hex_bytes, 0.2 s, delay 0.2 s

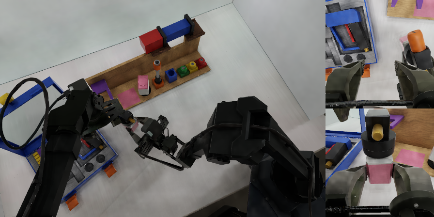R -113 699 204, -79 29 54, 57 4 82, 38. L -186 617 167, -6 100 -2, 85 6 53, 55. Camera 763, -1 94 35, 100 1 0

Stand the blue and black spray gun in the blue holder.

82987A85D7397FD828FFF82E7B782480E8038D92EB
